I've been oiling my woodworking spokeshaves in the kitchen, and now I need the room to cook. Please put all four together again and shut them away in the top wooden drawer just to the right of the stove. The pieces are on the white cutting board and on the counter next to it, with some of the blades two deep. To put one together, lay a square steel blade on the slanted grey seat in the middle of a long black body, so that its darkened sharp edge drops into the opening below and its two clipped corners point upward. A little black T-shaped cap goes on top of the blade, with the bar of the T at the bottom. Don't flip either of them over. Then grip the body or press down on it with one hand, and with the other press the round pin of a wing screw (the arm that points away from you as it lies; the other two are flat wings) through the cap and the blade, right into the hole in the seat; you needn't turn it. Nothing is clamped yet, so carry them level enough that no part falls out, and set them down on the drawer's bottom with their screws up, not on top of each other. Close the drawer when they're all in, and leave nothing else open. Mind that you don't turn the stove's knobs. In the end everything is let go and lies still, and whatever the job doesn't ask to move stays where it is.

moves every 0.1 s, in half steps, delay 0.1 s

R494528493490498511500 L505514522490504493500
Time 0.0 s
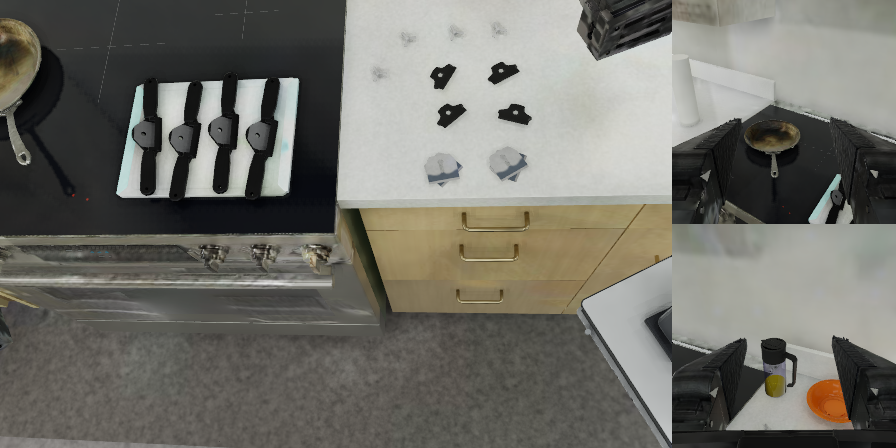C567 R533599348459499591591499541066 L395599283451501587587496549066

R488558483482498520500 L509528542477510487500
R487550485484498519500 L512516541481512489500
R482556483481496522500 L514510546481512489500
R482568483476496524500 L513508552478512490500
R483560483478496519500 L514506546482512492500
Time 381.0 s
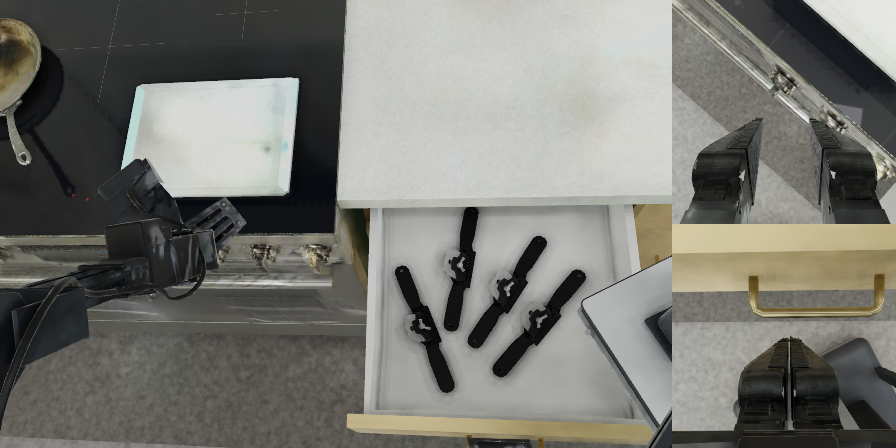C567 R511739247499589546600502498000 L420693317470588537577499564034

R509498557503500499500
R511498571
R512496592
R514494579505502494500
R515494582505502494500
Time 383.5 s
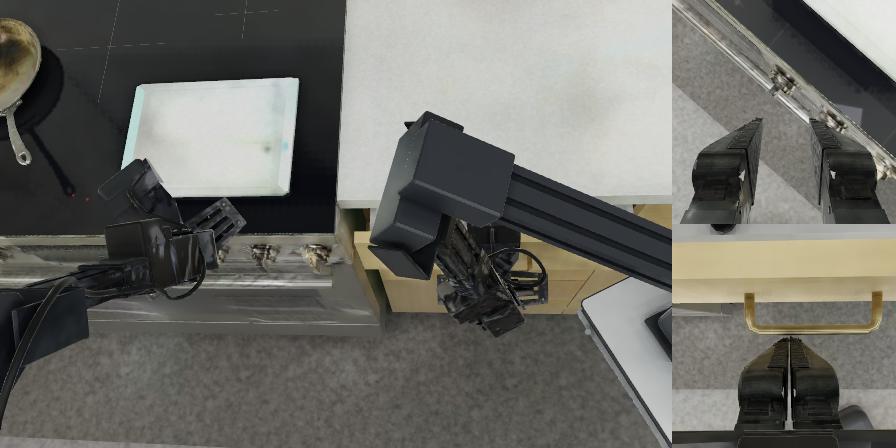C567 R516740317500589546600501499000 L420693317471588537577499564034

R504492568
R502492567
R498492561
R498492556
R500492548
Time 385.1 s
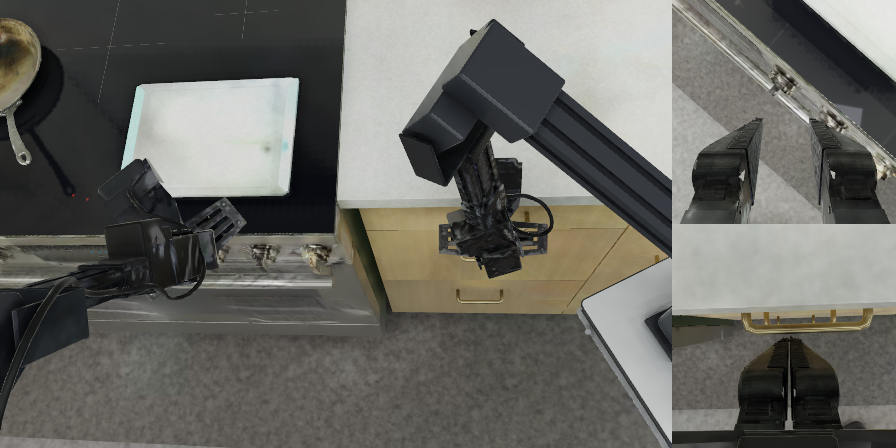C567 R516736330500588547600503495000 L420693317471588537577499564034

R496442447497494497540
R495406454497498497540
R490382456497498497538
R488376455497496497519
R498420466496498498507
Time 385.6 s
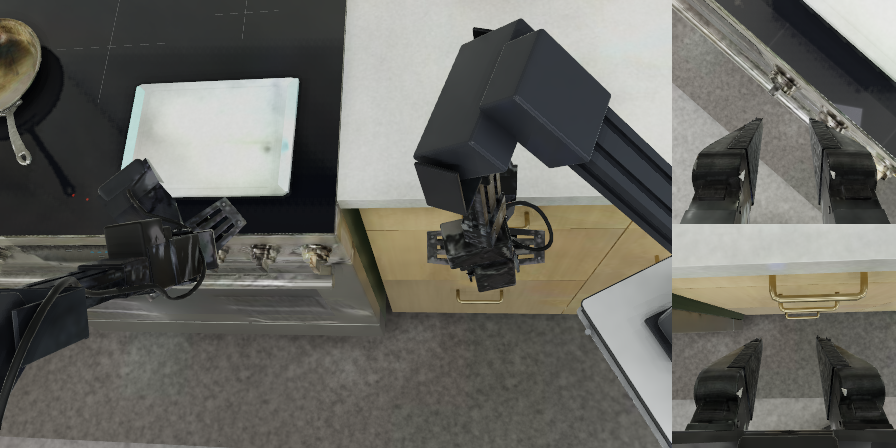C567 R512715324500588548600502497046 L420693317471588537577499564034

R506466474
R514498480
R510502483498496495500
R510504483498496495500
R508504484497496497500
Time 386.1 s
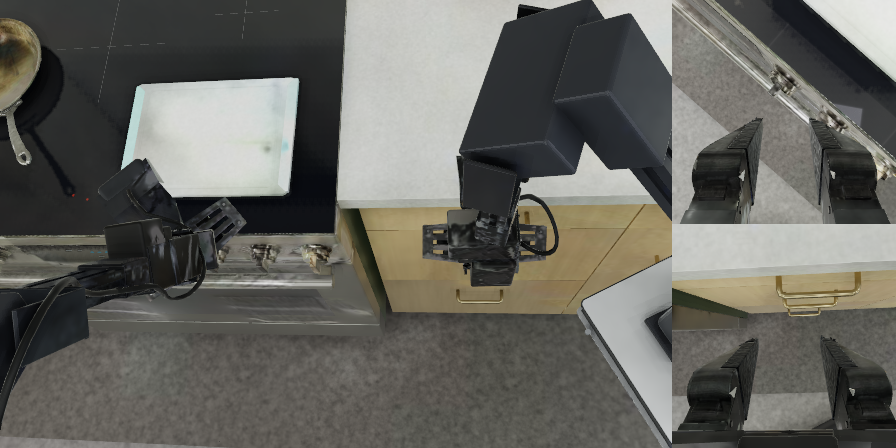C567 R512711322500588548600503495047 L420693317471588537577499564034

R507504485
R506502492
R504502495
hold
hold
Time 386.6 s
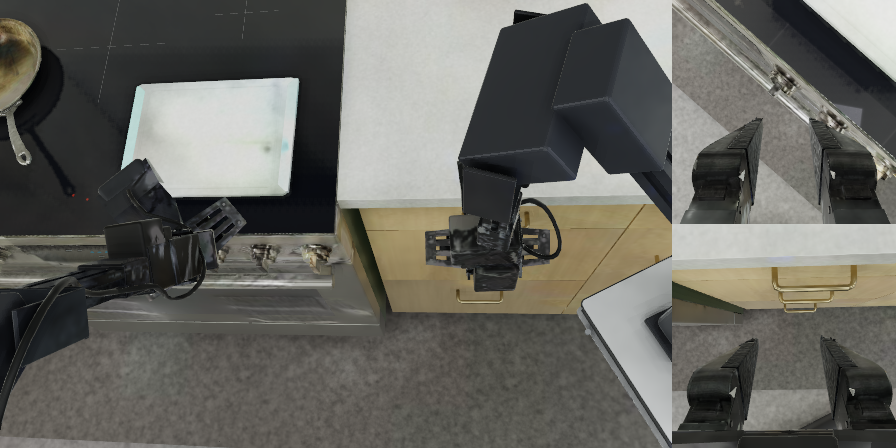C567 R512711321500588547600502497047 L420693317471588537577499564034

hold
hold
hold
hold
hold
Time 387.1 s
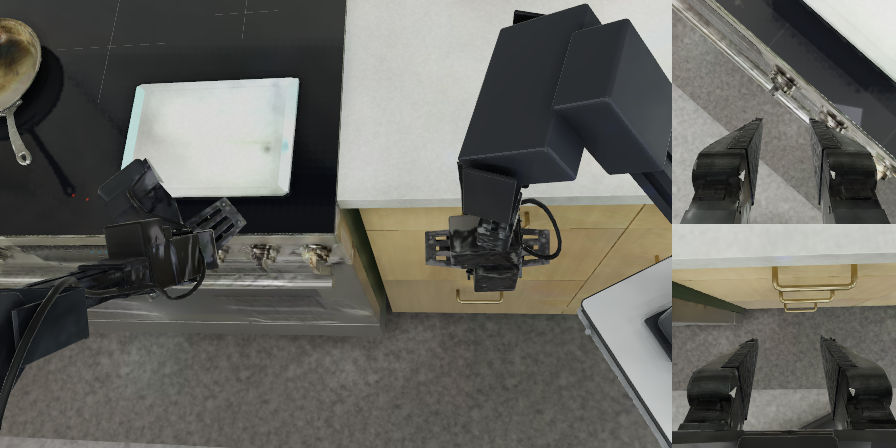C567 R512711320500588547600502497047 L420693317471588537577499564034

hold
hold
hold
hold
hold
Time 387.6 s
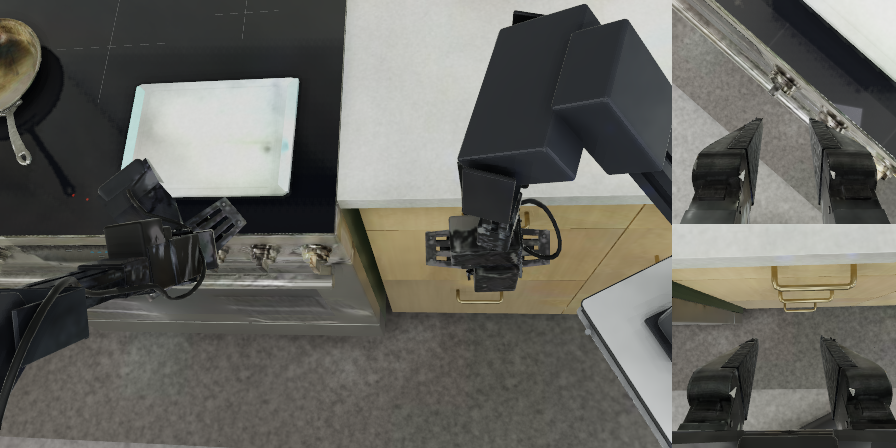C567 R512711320500588547600502497047 L420693317471588537577499564034

done
